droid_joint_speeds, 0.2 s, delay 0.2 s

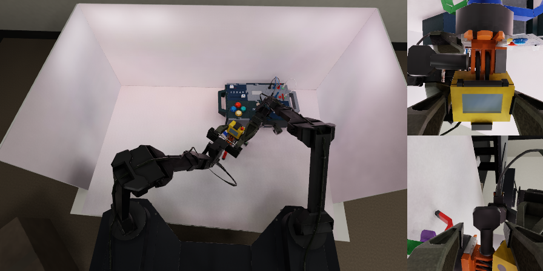R joints 6 50 -11 44 110 123, 335 -113 125, -79 55 -28, -24 15 96, 45. L joints -51 23 35 -23 -41 -166, 360 -73 164, 76 -56 -33, 59 81 0, 60. Camera -13 37 922, 42 2 -91, 4 -100 -1

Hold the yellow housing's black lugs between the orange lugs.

[-0.07, 0.04, -0.23, -0.03, 0.13, 0.04, 0.33, -0.01, 0.00, 0.01, -0.01, -0.01, 0.01, 0.28]
